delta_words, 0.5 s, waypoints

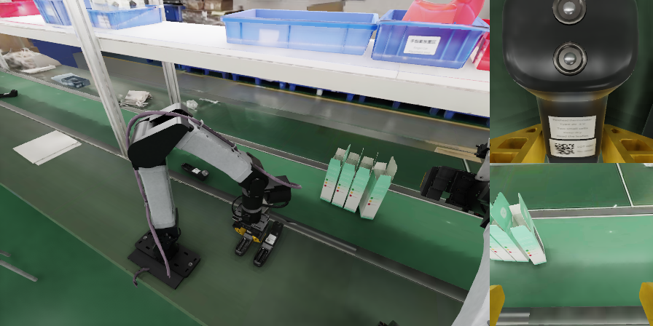R 432 330 339, 39 55 74, 88 2 -48, 94. L 16 619 449, -3 100 0, 87 3 -49, 35. Camera 636, 0 61 80, 100 0 0

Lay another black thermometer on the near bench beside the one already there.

R right 0 L right 5 up 4 near 5 tipnear 1 tipright 1 close 11
